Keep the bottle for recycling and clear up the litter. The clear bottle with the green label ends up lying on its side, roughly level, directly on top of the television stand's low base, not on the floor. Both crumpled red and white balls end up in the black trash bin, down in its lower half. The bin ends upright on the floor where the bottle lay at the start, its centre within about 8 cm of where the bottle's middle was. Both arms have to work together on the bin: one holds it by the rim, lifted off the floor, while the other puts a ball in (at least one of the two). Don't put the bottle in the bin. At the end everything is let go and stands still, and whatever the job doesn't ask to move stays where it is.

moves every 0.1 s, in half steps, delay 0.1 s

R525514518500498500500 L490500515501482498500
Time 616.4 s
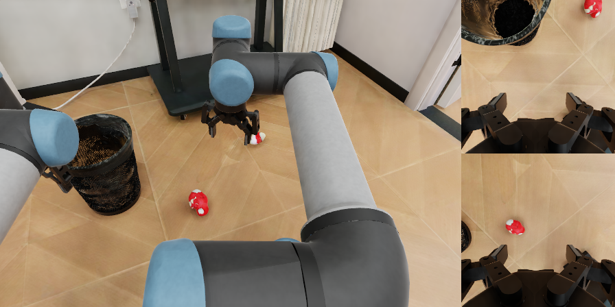C546 R500633393499600499595501468085 L400630352501600504593501464085

R548528536500494500500 L481498531499466497500
R580548559500490500500 L468500554498442495500
R593560569500490500500 L462502564498432495500
R607570579498488499500 L457506571498422495500
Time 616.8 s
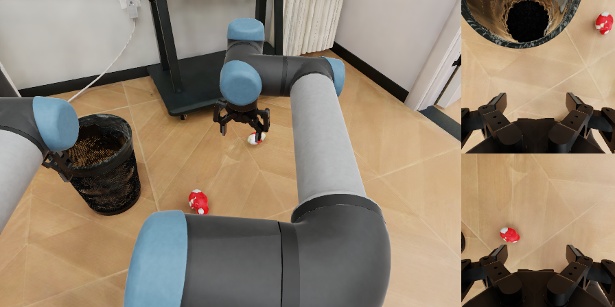C546 R510638400499600500596501472085 L397629359502600504599499488085

R609572579498488499500 L457510571498422495500
R609574577498488499500 L457514571498422493500
R609574577497488501500 L457518571498422493500
R609574577497488501500 L458522567498424493500
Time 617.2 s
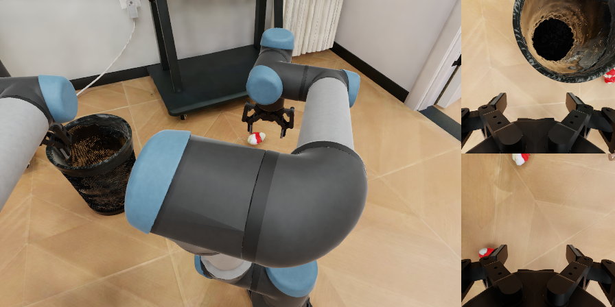C546 R530649416500600501598500480085 L389631372503600505593495537085

R609572579497488501500 L462524564498428495500
R609572579498488499500 L469522550498442495500
R609570579498486499500 L476518538497456497500
R610570580500486500500 L486512518499478497500
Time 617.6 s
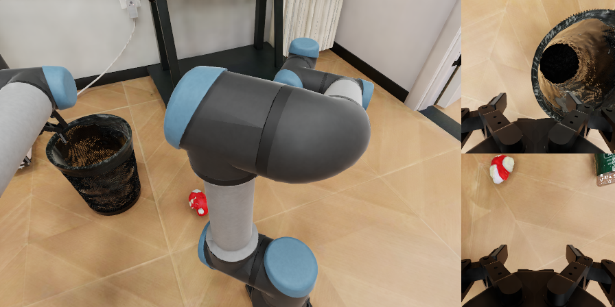C546 R550662431500600500599500488085 L382635383504600505569493572085

R610568582500488500500 L495506507500490500500
R610568582500488500500
R608568581498488499500
R610570580499488502500
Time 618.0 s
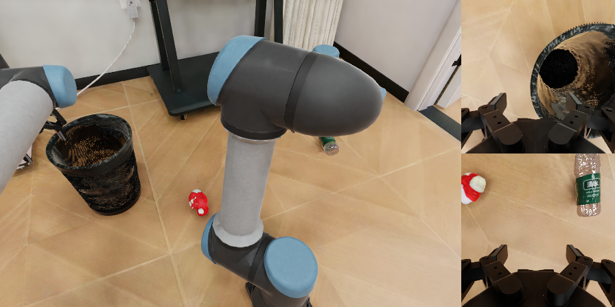C546 R570674446500600500600500496085 L381635385504600506564493577085

R610570582499488502500
R605566578500488500500
R598564573498488499500
R577552556498492499500
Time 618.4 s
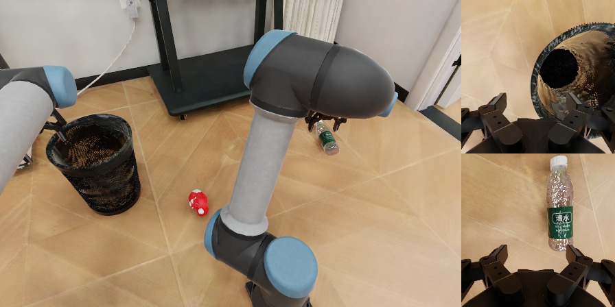C546 R590685462500600500600500504085 L381636385504600506564493577085

R562542544499494502500
R531522521
R512512507
R498506495
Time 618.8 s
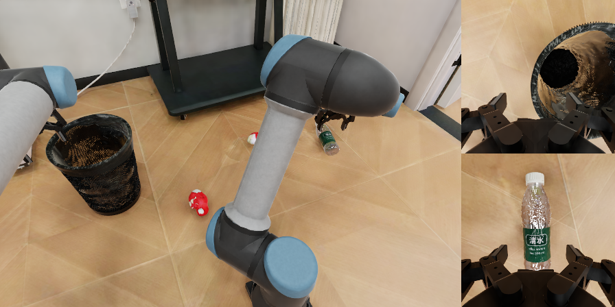C546 R600691469500600501600500507085 L381636385504600505564493577085

R497506497
R499504497
R499504497
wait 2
R500522511500496500500 L495524496
R498544521 L492548493
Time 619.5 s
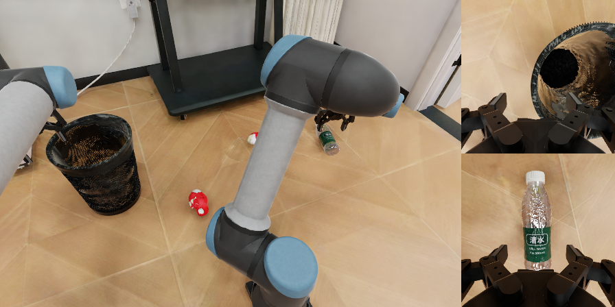C546 R600692469500600500600500507085 L381636385504600506564493577085

R498560523500494500500 L492564493500500500475
R499560514 L497564497498500499475
R501556509 L498562499498500499475
R499554504 L499560502500500500490
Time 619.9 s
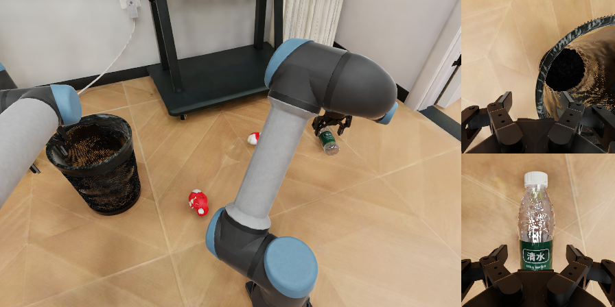C546 R600702472500600500599500510085 L380646384504600505563493577065

R497534501 L499536502
R496516499 L499516502
R496502499
R496502500
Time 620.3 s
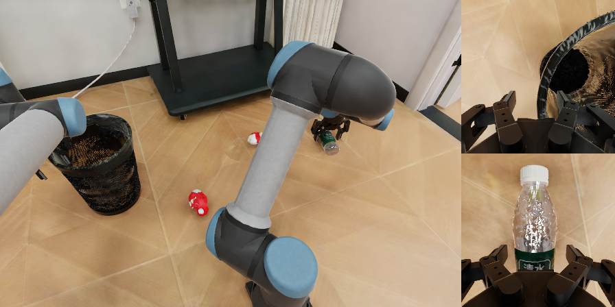C546 R600707472500600500599500510085 L380652384504600506563493577060

R497502501
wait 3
R500500500500500500460 L505498509
R500500500500500500460 L511498515
R500500500500500500460 L510498513500500500460
R500500500500500500460 L505500504500500500460
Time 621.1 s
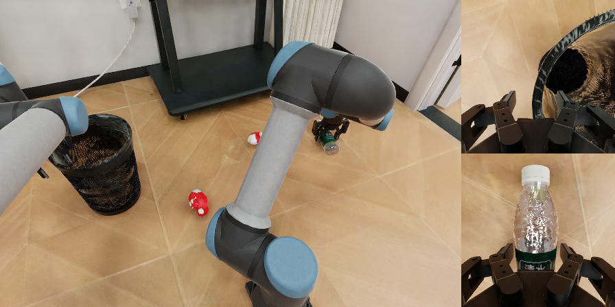C546 R600708472500600500599500510061 L381652385504600505563493577060

R500500500500500500460 L502500501500500500460
R500500500500500500460 L502500501500500500460
R500500500500500500460 L502500501500500500471
R500500500500500500460 L502500501500500500480
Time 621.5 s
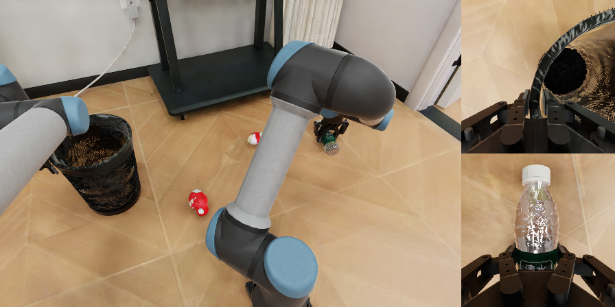C546 R600708472500600500599500510051 L381652386504600505563493577015

L500500500500500500490
L500500500500500500491
L500500500500502500491
R497468501 L500470500500500500491
